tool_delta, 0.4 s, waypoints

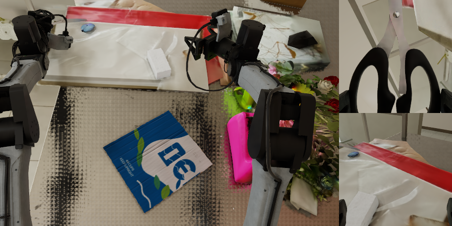R 146 534 637, -62 21 75, 77 1 64, 98. L -385 613 722, -21 20 96, -27 93 -25, 85. Camera 714, 8 84 53, 100 -9 0

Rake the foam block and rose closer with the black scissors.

R500500500500500500500 L497497500500499501458
